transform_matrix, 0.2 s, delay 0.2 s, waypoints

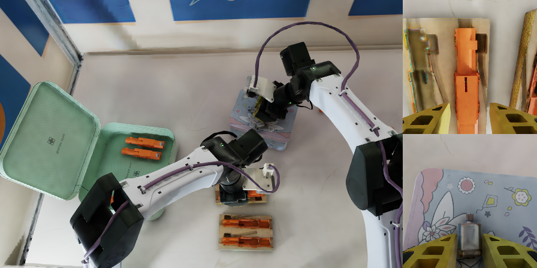R 474 -54 91, 11 59 -80, 98 -21 -2, 19. L 249 0 51, -1 -17 -98, -100 -8 2, 32. Camera 11 7 856, 45 11 -89, 5 -99 -10
right matrix: 0.177 0.978 0.110 0.474 0.780 -0.208 0.590 -0.054 0.600 -0.019 -0.800 0.091; gripper: 0.019
left matrix: 0.080 -0.997 -0.011 0.249 -0.982 -0.077 -0.172 0.000 0.171 0.025 -0.985 0.051; gripper: 0.032

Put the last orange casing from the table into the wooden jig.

right matrix: 0.201 0.949 0.243 0.423 0.744 -0.309 0.592 -0.117 0.637 0.062 -0.768 0.121; gripper: 0.012
left matrix: 0.076 -0.997 0.008 0.251 -0.980 -0.076 -0.184 0.000 0.184 0.006 -0.983 0.038; gripper: 0.033
